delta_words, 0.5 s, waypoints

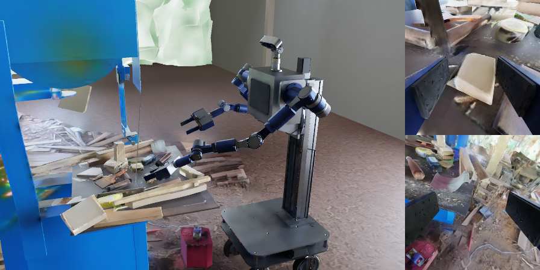R -110 745 2175, -88 36 -31, -42 -31 85, 86. L -273 828 1658, -81 50 31, 36 -1 93, 55. Camera 860, 0 34 94, 100 0 0

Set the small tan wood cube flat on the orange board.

R right 0 tipaway 0 L right 5 up 30 near 4 ccw 2 close 40
